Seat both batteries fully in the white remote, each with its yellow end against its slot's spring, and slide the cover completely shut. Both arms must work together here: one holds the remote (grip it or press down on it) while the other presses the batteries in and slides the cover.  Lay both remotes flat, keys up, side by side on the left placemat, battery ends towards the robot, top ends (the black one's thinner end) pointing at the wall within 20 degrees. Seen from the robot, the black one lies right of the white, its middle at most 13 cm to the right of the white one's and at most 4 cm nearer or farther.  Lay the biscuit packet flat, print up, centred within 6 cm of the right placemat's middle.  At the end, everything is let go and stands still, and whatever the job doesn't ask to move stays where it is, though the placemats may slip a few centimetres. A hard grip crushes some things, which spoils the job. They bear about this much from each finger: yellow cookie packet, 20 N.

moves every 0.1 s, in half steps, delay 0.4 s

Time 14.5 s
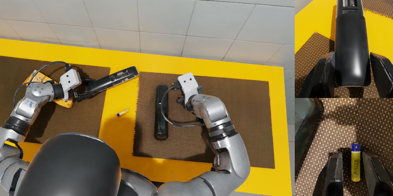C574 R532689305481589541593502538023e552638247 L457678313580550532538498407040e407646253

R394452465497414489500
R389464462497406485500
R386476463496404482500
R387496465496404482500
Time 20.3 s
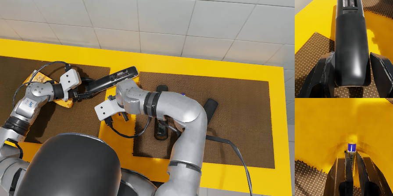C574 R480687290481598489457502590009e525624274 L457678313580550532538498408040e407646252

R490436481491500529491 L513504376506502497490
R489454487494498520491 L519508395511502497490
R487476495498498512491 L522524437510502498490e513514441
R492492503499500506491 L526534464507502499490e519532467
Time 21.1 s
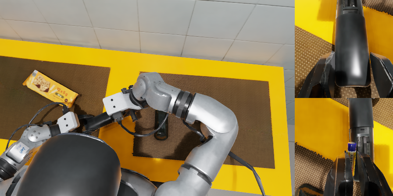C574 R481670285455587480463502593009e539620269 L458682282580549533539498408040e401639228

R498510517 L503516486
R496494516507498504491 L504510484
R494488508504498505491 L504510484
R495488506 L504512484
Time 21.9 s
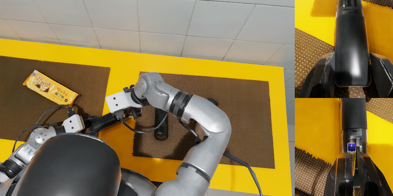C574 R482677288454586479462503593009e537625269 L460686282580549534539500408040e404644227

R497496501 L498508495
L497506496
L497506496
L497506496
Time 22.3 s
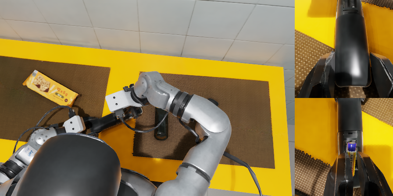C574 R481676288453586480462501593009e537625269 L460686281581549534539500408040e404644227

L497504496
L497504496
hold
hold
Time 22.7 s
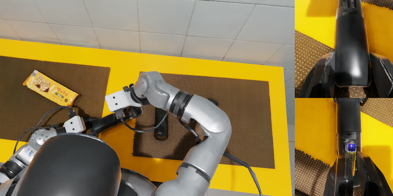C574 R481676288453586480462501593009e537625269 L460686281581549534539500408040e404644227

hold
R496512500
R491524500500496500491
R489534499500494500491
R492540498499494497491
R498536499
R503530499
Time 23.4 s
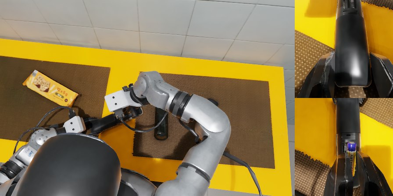C574 R480676288453586479462501592009e537625269 L460686281581549534539500408040e404644227

R507524499
R505520498
R504516497
R504512497
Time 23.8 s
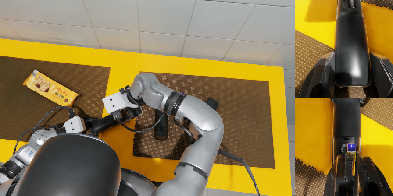C574 R478681289453586478459501591009e534628270 L460686281581549534539500408040e404644227

R504508497500500500514
R504506497500500500508
R504506497500500500505
R502506496
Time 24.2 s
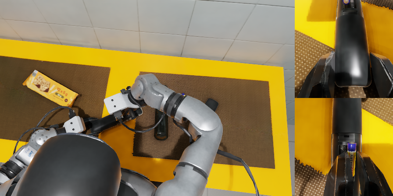C574 R479683289453586478459501591009e534629270 L460686281581549534539500408040e404644227

R502506496
R502504496
hold
R489500494501500494500
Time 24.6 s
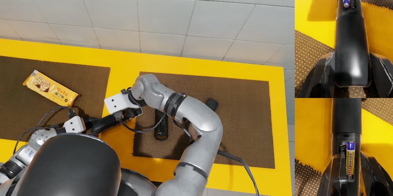C574 R479683289453586478459500591017e534630270 L460686281581549534539500408040e404644227

R478498491504500488500
R472498490507502483500
R471498487507502483500
R484500492504502488500
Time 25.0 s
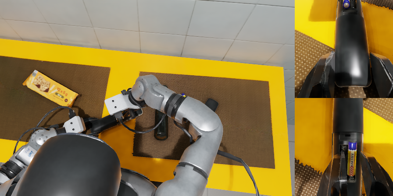C574 R479684288454586478459501591017e534630270 L460686281581549534539500408040e404644227

R495500497501502494500
hold
hold
R498496499
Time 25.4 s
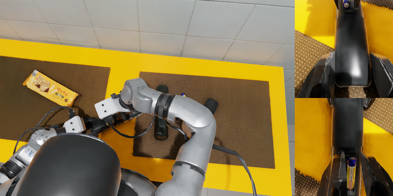C574 R474684287461590481458501591017e530628272 L460686281581549534539500408040e404644227

R498496499
R498498499
hold
hold
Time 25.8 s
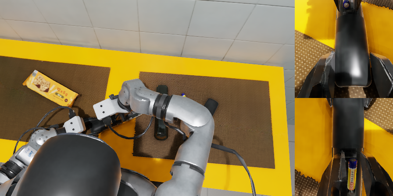C574 R474684286463591482459501591017e529628272 L460686281581549534539500408040e404644227

R501500503500500500483
R504502502500500500483
R509504505500500500495
R513504505
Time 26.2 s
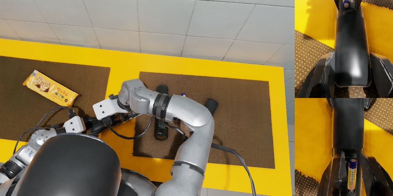C574 R474684286463591482459501591017e529628272 L460686281581549534539500408040e404644227

R517504507
R518504505
R520506506
R520506506
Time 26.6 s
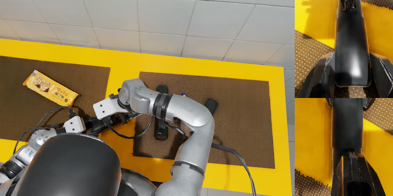C574 R474684287462591482459501591000e529628272 L460686281581549534539500408040e404644227

R521508507
R523510508
R521516507
R521522507500504496500
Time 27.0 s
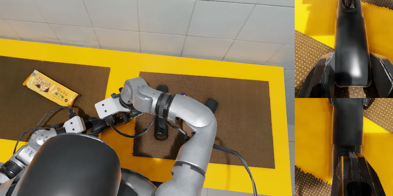C574 R475683287461590481458500591000e530628272 L460686281581549534539500408040e404644227

R520508508500506496500
R521492507501506494500
R521488507499506493500
R508486502
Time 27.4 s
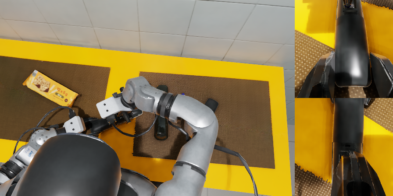C574 R476683287460589480456500590000e531627272 L460686281581549534539500408040e404644227

R502500501
R502512501
R502518501
R501522498
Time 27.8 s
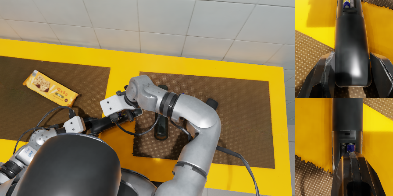C574 R479682289463591482459501591000e532627271 L460686281581549534539500408040e404644227

R503520499
R503518499
R503514499
R503512499
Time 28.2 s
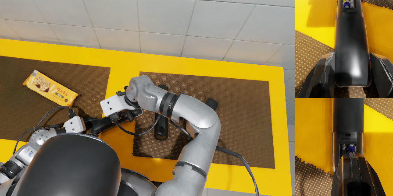C574 R479684288462591481459502591000e532627271 L460686281581549534539500408040e404644227

R503498499
R504484502
R521482507517502464526
R538484513532502426526
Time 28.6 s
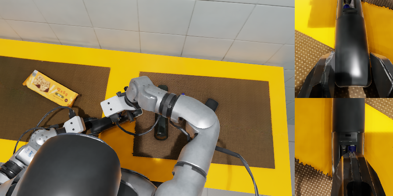C574 R479685288462590481459501591000e532628271 L460686281581549534539500408040e404644227

R554492513543502401518
R569500516544506394500e379464520
R560502516532508431500e425488506
R539500516517510468500
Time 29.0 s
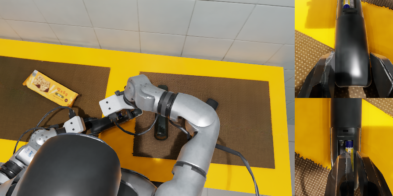C574 R480682290473595487459500591015e529624273 L460686281581549534539500408040e404644227

R522500514506508492500
R510500507
R507500508
R507500508
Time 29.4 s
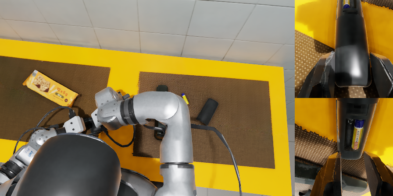C574 R487681290522597508457502590025e512617277 L460686281581549534539500408040e404644227

R504500505
R503500504
hold
hold
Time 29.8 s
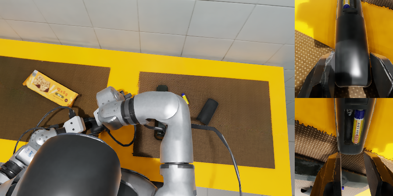C574 R488681291524597509458502591025e512617277 L460686281581549534539500408040e404644227

hold
hold
R513496505
R528490510
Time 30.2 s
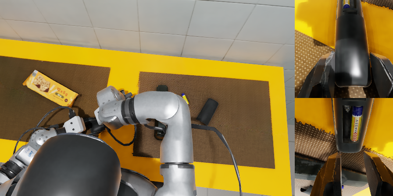C574 R489681292524597509459501591025e513617277 L460686281581549534539500408040e404644227

R540484510499476502500
R540482505496452503500
R550480504494424503500
R554482504489408503500
R565488505485400503500
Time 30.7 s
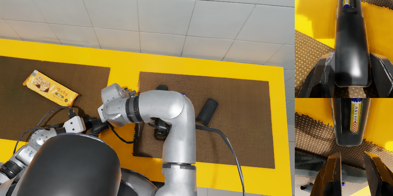C574 R494679294524597509458502591025e518614276 L460686281581549534539500408040e404644227

R565494505483396502500
R576504511478396502500
R582510516477396501500
R594524523470402500500
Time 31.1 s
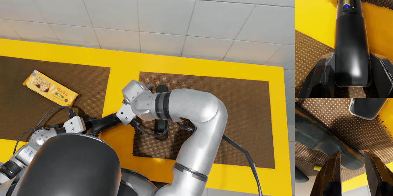C574 R504676296517597515427503569025e531608273 L460686281581549534539500408040e404644227

R607536525466408500500e463552532
R602538525465426497500e436558543
R607530525469446495500
R578508519484472492500
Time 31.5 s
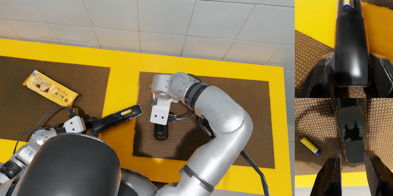C574 R517677301505599512401503513025e539606268 L460686281581549534539500408040e404644227

R559494513496488491500
R527490505
R513494505
R507496504
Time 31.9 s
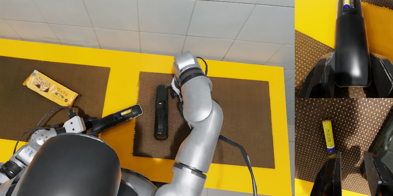C574 R528685305499600494406497467025e529615274 L460686281581549534539500408040e404644227

R507496504
R505496503
R501496503
hold
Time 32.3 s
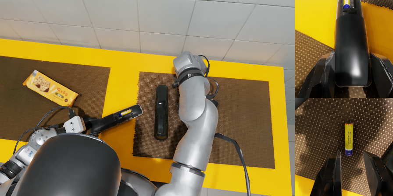C574 R533685306501600493407498463025e528617275 L460686281581549534539500408040e404644227

hold
hold
hold
R497508501500498500500
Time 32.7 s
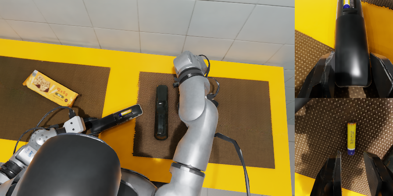C574 R534684306502600493407499463025e527617275 L460686281581549534539500408040e404644227

R497516501500494500500
R499522502
R501524498
R504520500
R504516500
R504510500
R505508498
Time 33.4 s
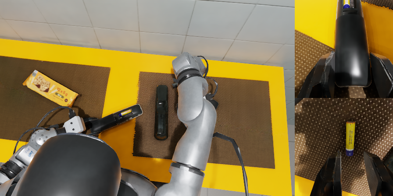C574 R533686307501600494408498461025e527618275 L460686281581549534539500408040e404644227

R504506497499500497474
R504506497499500497474
R503504499499500497488
R504504497498500499492
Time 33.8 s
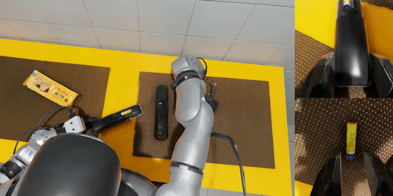C574 R533688307501600494408499461025e526620275 L460686281581549534539500408040e404644227

R504504497498500499492
R501504498498500499492
hold
hold
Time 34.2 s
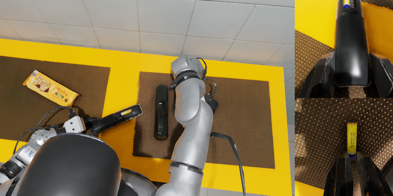C574 R533689307501600494408499461009e526620275 L460686281581549534539500408040e404644227

hold
hold
R501486498
R501472498
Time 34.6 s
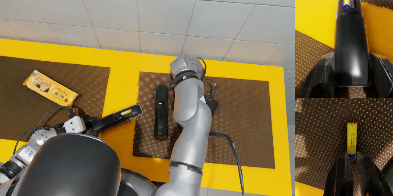C574 R533689307502600493408499462009e525621275 L460686281581549534539500408040e404644227

R475456491505522498492
R449444489513544498492
R401440473514568503492
R372434469518578505492
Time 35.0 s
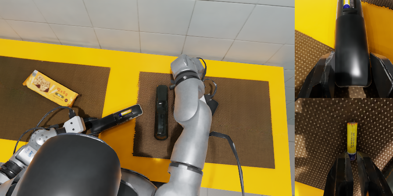C574 R533688306502600493408499461009e526620275 L460686281581549534539500408040e404644227

R359436462520594506492
R354442446516606504492
R367466439512604502492
R381480451517600498492
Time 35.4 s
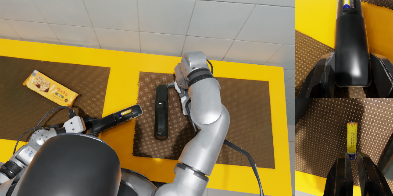C574 R530681305510600501401510487009e534614272 L460686281581549534539500408040e404644227

R386492463522600498492
R391502467524600497492
R414508475524592497492
R427510480522580498491
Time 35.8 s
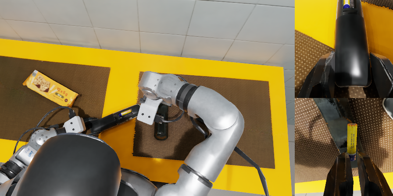C574 R508675297515599506411510545009e536610270 L460686281581549534539500408040e404644227

R462502496515552501491
R481494501507526504491
R493490505502508505492
R488492501499502506492
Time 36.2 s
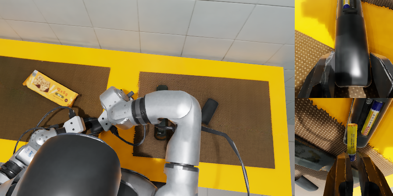C574 R490678289524597509446506584009e517616276 L460686281581549534539500408040e404644227

R488492498499500506492
R488492498499498506492
R489494499
R493496501
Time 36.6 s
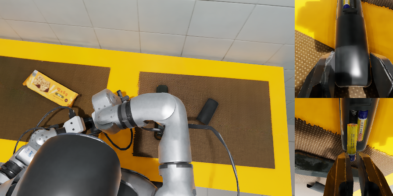C574 R488679289527596509461502592009e510618276 L460686281581549534539500408040e404644227

R496498500
hold
hold
hold
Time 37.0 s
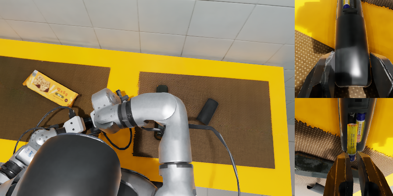C574 R487678289525596509461502592009e511618277 L460686281581549534539500408040e404644227

hold
R507512504
R514524507502502501491
R512528507
R508524506
R503518504
R500516500
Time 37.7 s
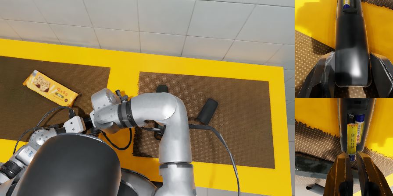C574 R486679289524597508461502592009e511619276 L460686281581549534539500408040e404644227

R502512501
R504508502
R504506502501500498514
R502504501501500498508
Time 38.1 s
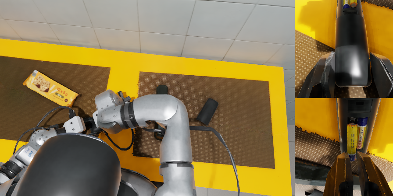C574 R487682289524597509461501592009e512621276 L460686281581549534539500408040e404644227

R502504501501500498505
R504504502
R504504502
hold
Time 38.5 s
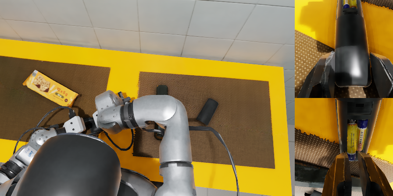C574 R487683289524597509461501592014e511622276 L460686281581549534539500408040e404644227

R512500504501498494500
R521498507505498487500
R528496510507498483500
R529494513508498481500
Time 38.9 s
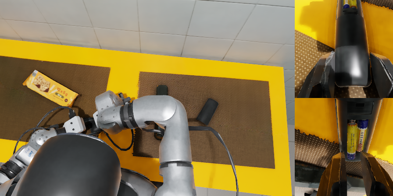C574 R487684289525596509461501592017e511622276 L460686281581549534539500408040e404644227

R519496508505498487500
R509498505504500493500
R504498502
R503498504
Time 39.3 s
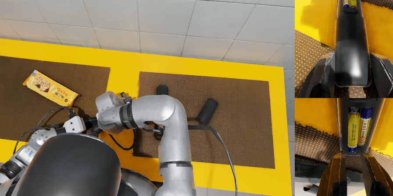C574 R491683291531594512460501592017e511622276 L460686281581549534539500408040e404644227

hold
hold
hold
hold
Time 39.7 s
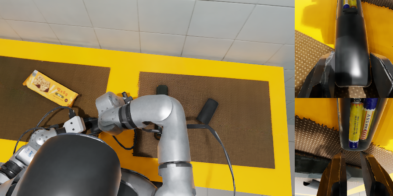C574 R492683291535593514460502592017e510621276 L460686281581549534539500408040e404644227

R497498501500500500482
R494500499500500500483
R488502496500500500495
R486502493
R488500493
R489500494
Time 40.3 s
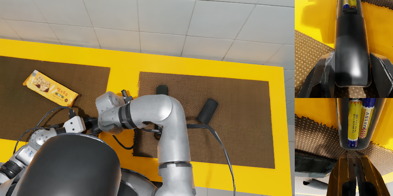C574 R492683292535593514460501592002e510621276 L460686281581549534539500408040e404644227

R488500493
R486500493
R484502492
R483502489
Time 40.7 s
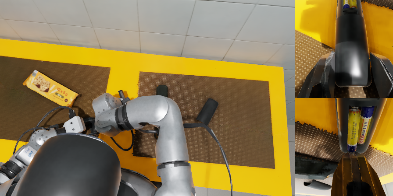C574 R490683291536592514460501592000e508621276 L460686281581549534539500408040e404644227

R485510490
R488516489
R490500493
R498478499
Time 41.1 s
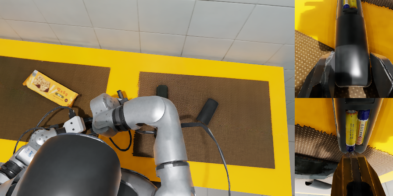C574 R489683291537592515462500592000e506621276 L460686281581549534539500408040e404644227

R496476498
R493486492
R494504490
R495516493
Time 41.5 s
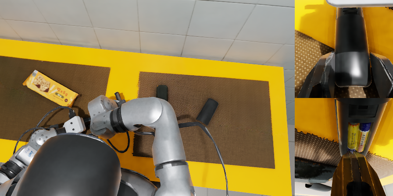C574 R488683290536592515460501592000e505622275 L460686281581549534539500408040e404644227

R497522494
R498522495e495508497
R500520496e494504499
R502518492
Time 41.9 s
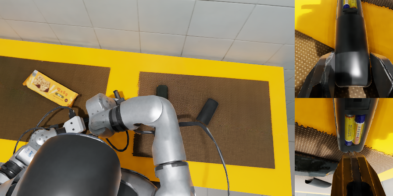C574 R487681290536592515460501592000e505620276 L460686281581549534539500408040e404644227

R503510495
R503508495
R502492496
R501478498
